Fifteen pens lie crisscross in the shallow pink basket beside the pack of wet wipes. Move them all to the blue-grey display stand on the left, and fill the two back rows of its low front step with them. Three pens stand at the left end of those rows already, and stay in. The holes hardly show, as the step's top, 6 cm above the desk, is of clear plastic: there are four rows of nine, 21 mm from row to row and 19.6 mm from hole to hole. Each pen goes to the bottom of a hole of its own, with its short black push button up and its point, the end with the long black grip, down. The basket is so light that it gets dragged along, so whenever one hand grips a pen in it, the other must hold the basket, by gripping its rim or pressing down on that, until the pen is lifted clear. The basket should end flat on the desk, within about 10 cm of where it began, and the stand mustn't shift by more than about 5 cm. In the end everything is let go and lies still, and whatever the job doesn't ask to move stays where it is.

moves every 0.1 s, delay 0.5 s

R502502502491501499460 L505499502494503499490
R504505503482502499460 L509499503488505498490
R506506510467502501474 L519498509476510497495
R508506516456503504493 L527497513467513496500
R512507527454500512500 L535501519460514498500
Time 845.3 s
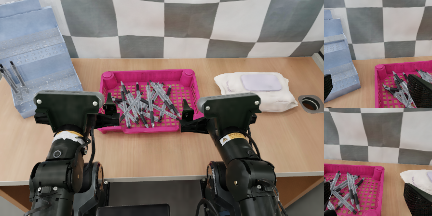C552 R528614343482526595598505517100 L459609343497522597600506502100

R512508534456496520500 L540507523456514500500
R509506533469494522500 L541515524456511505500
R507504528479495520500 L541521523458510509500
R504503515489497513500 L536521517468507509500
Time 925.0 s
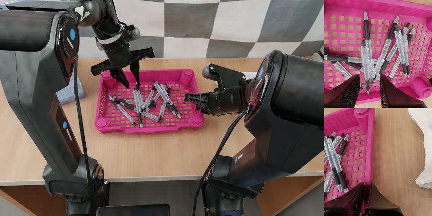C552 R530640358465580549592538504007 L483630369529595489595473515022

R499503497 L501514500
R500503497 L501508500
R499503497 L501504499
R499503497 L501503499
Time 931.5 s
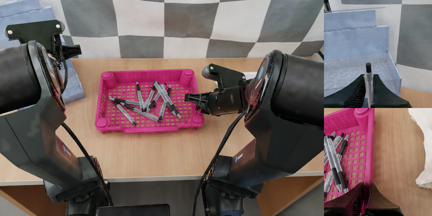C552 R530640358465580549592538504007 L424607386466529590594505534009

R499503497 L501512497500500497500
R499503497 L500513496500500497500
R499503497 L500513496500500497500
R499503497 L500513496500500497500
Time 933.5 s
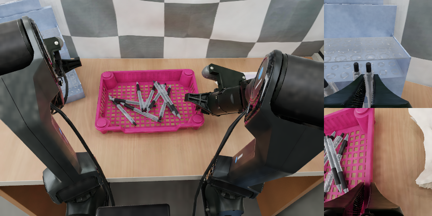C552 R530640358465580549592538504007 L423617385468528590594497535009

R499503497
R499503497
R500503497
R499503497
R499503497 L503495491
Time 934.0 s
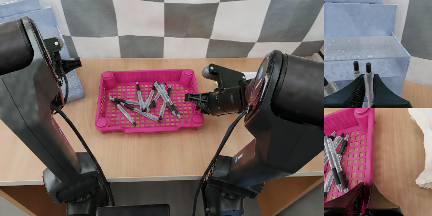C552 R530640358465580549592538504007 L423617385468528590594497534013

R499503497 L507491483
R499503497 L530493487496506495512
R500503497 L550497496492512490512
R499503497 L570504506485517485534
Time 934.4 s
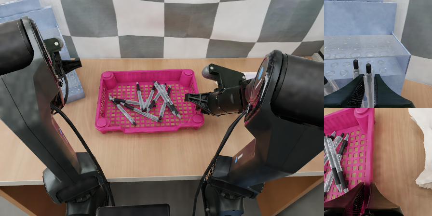C552 R530640358465580549592538504007 L423618384468530590594497534013

R499503497 L580508512481519483529
R500503497 L584508507477517485521
R499503497 L585507499474515488507
R499503497 L582508483469511493500
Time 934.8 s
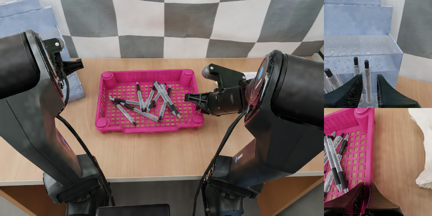C552 R530640358465580549592538504007 L430615381474534590595493530024

R499503497 L579509471466506496500
R500503497 L565506459468500504500
R500503497 L553502453470497511500
R499503497 L534500460477495513500
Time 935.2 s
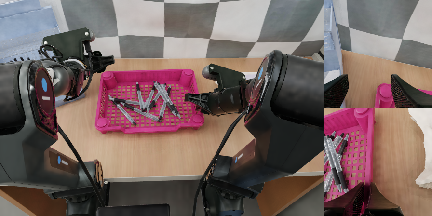C552 R530640358465580549592538504007 L458619383500558581598483512059

R499503497 L521498468484495513500
R499503497 L510498482492497508500
R499503497 L505499492497498505500
R499503497 L503499499
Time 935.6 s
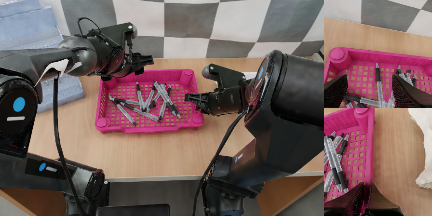C552 R530640358465580549592538504007 L482621372504583555598487513059

R500503497 L503499501
R500503497 L502499502
R499503497 L502499502
R499503497 L502499501
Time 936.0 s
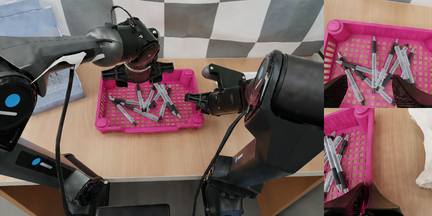C552 R530640358465580549592538504007 L487621364493590543598499518059

R499503497
R499503497
R499503497
R500503497
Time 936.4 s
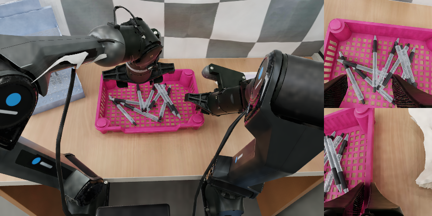C552 R530640358465580549592538504007 L487620364492590544598500519059

R499503497 L499507508500500500460
R499503497 L497515516500499500460
R499503497 L497527526501500499475
R499503497 L496534532502500499495
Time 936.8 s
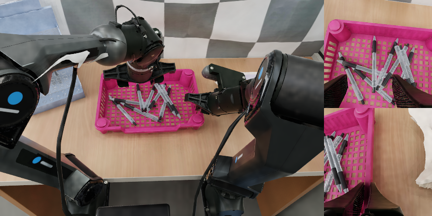C552 R530640358465580549592538504007 L488620364491590544598501518059

R499503497 L497539527
R499503497 L497541518
R499503497 L499537508
R499503497 L500533502
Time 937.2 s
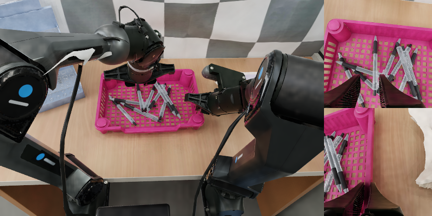C552 R530640358465580549592538504007 L487625368490590542598502519020

R499503497 L500526499
R499503497 L500521497
R500503497 L500513497
R499503497 L500507497
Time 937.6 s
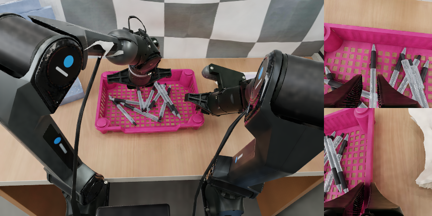C552 R530640358465580549592538504007 L486637375489589543598503519020

R499503497 L500504498
R499503497 L500503498
R499503497 L499503498
R500503497 L499503498
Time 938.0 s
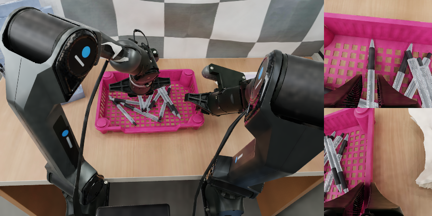C552 R530640358465580549592538504007 L486644375490589544598502519020

R500503497 L500503498
R499503497 L500502498
R499503497
R499503497
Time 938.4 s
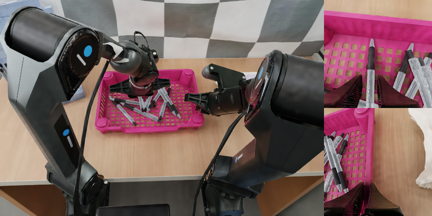C552 R530640358465580549592538504007 L486644375490589544598502519020

R499503497
R499503497
R500503497 L499500500499500499487
R500503497 L500500500499500499487
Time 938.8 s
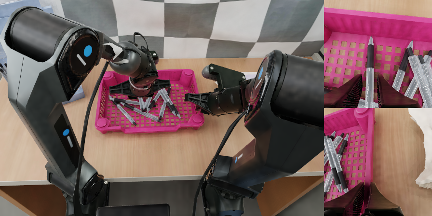C552 R530640358465580549592538504007 L486645374491589544598501518020

R499503497
R499503497
R499503497
R499503497
R500503497 L500489500
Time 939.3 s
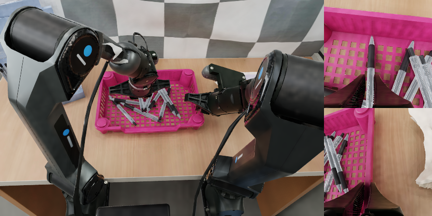C552 R530640358465580549592538504007 L486645375491589544598501519009

R500503497 L500478501501500500500
R499503497 L500466501
R499503497 L499458502
R499503497 L488460490500507507500
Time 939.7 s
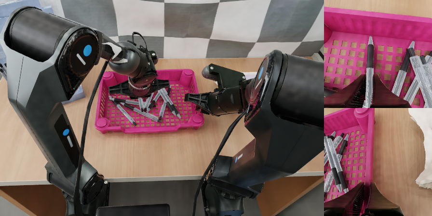C552 R530640358465580549592538504007 L486645375491590543598501519009

R500503497 L478465478498514513500
R500503497 L463479470494524523500
R499503497 L452492466492532531500
R499503497 L450496476490536535500
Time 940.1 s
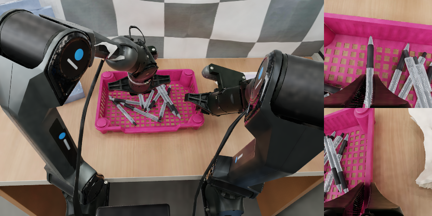C552 R530640358465580549592538504007 L486638375492590544598499519009

R500503497 L452494488489538537500
R499503497 L457487502488538538500
R499503497 L459484509487537538500
R499503497 L461480516485536538500
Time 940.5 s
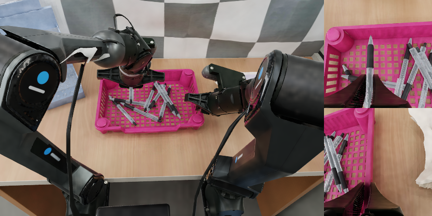C552 R530640358465580549592538504007 L478630366485590541598518496009

R499503497 L462478520483535538500
R500503497 L463477524480534538500
R499503497 L463475525479533538500
R499503497 L462474526476531538500
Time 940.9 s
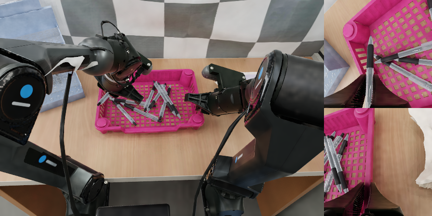C552 R530640358465580549592538504007 L465628364469586539573549452009

R500503497 L462472527474529538500
R499503497 L461471527472527538500
R499503497 L460470526470526537500
R499503497 L459476525471521533500
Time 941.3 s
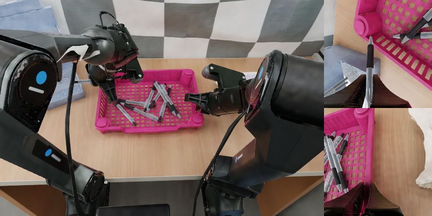C552 R530640358465580549592538504007 L454623370451579538526554420009

R500503497 L458481525473518530500
R500503497 L464493521483511520500
R499503497 L470501517492505512500
R499503497 L482501511498502506500
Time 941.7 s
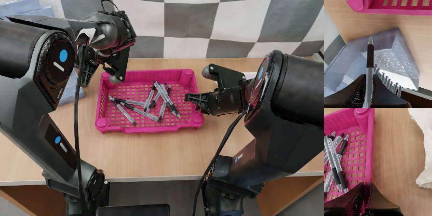C552 R530640358465580549592538504007 L443617378435568534479527406009

R499503497 L492498509501501503500
R499503497 L497494507502501503500
R499503497 L498494506502501503500
R499503497 L498494505502501502500
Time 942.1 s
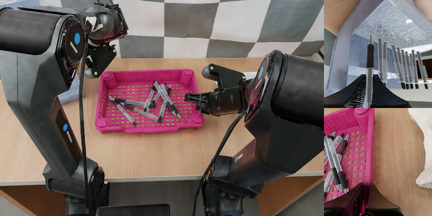C552 R530640358465580549592538504007 L431615384425559529462497407009

R500503497 L498494505
R499503497 L499495504
R499503497 L499496502
R499503497 L499498501
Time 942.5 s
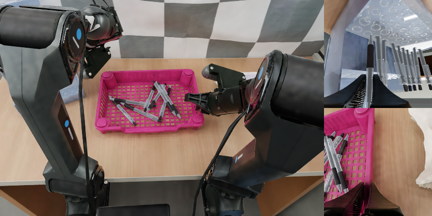C552 R530640358465580549592538504007 L429616385424559529462496408009

R499503497
R500503497
R500503497
R499503497
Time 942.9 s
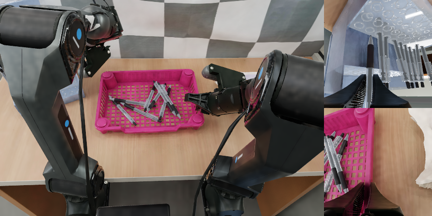C552 R530640358465580549592538504007 L428615386424557530461497408009

R499503497 L502501499500498500500
R499503497 L504502499499497500500
R499503497 L503505498499497500500
R500503497 L502508496
R500503497 L501510495
R499503497 L501512495
R499503497 L500513494
R500503497 L500514494
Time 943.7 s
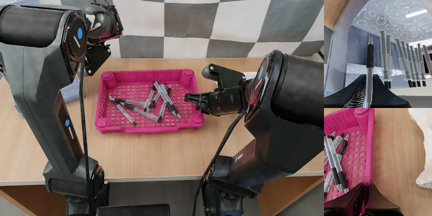C552 R530640358465580549592538504007 L429615387424557530462497408009

R500503497 L500513495
R499503497 L500513497
R499503497 L500513497499501499500
R499503497 L500514497
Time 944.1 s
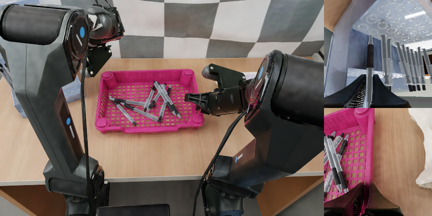C552 R530640358465580549592538504007 L429617387423557529464498407009

R500503497 L499514496
R499503497 L499514496499500499500
R499503497 L499511496
R499503497 L500511497
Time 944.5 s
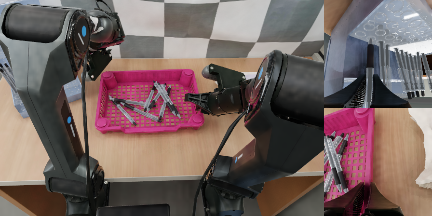C552 R530640358465580549592538504007 L429620387423557529464498407009

R499503497 L500512497499500498500
R499503497 L499514496
R500503497 L499515496499500497500
R499503497 L499515497
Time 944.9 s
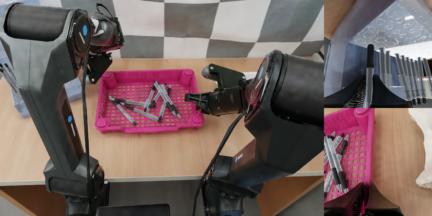C552 R530640358465580549592538504007 L429623386424558529463499407009

R499503497 L500514497500501498500
R499503497 L500514496
R499503497 L499514496500500498500
R499503497 L499511496
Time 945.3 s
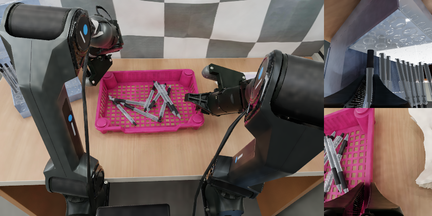C552 R530640358465580549592538504007 L428625386425559529464500407009

R499503497 L500508497
R500503497 L500506496
R500503497 L500505496
R499503497 L500505496
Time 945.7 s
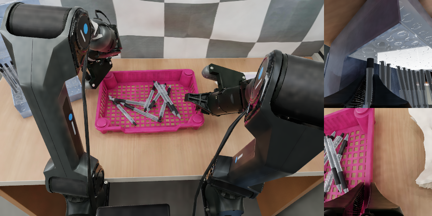C552 R530640358465580549592538504007 L428628386426560531463502407009

R499503497 L500505496
R500503497 L500504497
R499503497 L500502498
R499503497
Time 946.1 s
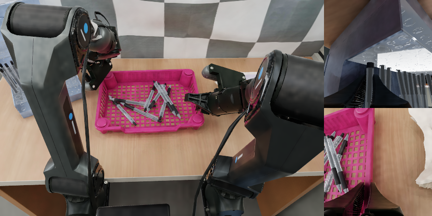C552 R530640358465580549592538504007 L428629386427561531464503407009

R500503497
R500503497
R500503497
R499503497
R499503497
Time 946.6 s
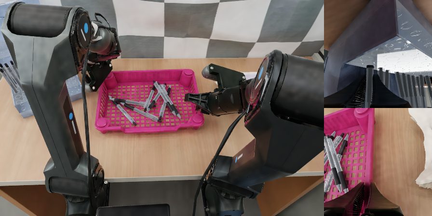C552 R530640358465580549592538504007 L428630386427561530464502407009

R499503497
R499503497 L500501499499500500505
R500503497 L499501499499500500505
R499503497
R499503497
R499503497
R499503497
R500503497 L511496496
R500503497 L522492492500501499500
R499503497 L542493478493505493516
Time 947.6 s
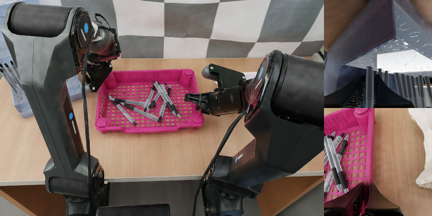C552 R530640358465580549592538504007 L428631385427561530464502407012

R499503497 L556494465487509488516
R499503497 L569499455481517481538
R499503497 L575504449478522476531
R500503497 L576504449479527474517
R500503497 L578503452482530472500
